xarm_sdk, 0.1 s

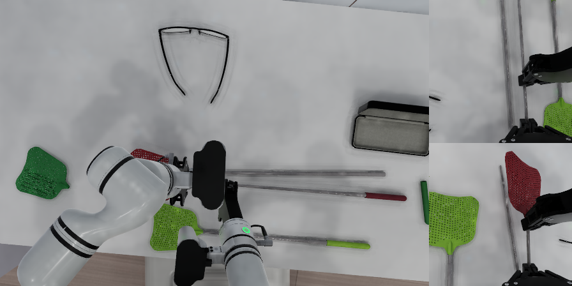R 329 -3 67, 42 15 -89, 90 -14 40, 4. L 338 70 82, -16 -13 -98, -99 5 15, 8. Camera 454 -5 860, -5 2 -100, 1 -100 -2
right.set_servo_cartesian([328.8, -3.4, 67.3, 155.6, -11.6, 86.2])
right.set_gripper_position(56)
left.set_servo_cartesian([337.6, 70.3, 82.0, 171.2, -8.1, -91.8])
left.set_gripper_position(111)

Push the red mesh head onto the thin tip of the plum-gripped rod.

right.set_servo_cartesian([328.6, 1.4, 69.2, 155.4, -12.5, 86.8])
right.set_gripper_position(0)
left.set_servo_cartesian([335.4, 58.3, 82.1, 171.2, -9.3, -92.0])
left.set_gripper_position(0)
